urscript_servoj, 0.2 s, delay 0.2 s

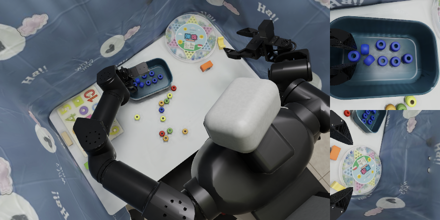R joints 19 -7 -29 -154 19 69 59, 378 -352 247, 80 17 -57, 24 -97 4, 92. L joints -75 26 -102 -70 18 24 -48, 532 75 39, 6 -27 -96, -96 23 -13, 27. Camera 117 188 1157, 19 -14 -97, -60 -80 0
servoj([0.3246, -0.1176, -0.5048, -2.6816, 0.3324, 1.2110, 1.0377]) # right
rq_move(0) # right
servoj([-1.3102, 0.4517, -1.7746, -1.2198, 0.3112, 0.4200, -0.8309]) # left
rq_move(180) # left

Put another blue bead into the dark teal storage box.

servoj([-1.2679, 0.4174, -1.7567, -1.1378, 0.2927, 0.3809, -0.8310]) # left
rq_move(229) # left
